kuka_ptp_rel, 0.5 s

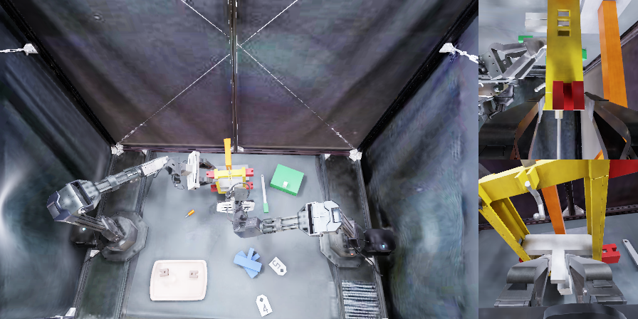R joints 0 28 8 105 -67 -46, 186 8 105, 89 18 -43, 10 -97 -21, 18. L joints 43 -6 30 127 -36 73, 217 76 198, 7 -77 -64, 100 9 0, 42. Camera -241 -32 1236, 45 1 -89, 2 -100 0

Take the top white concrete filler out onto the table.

R: PTP_REL {A1 -0.14, A2 -1.76, A3 2.60, A4 -2.38, A5 2.01, A6 6.70}
R: GRIP(0.0)
L: GRIP(0.5)
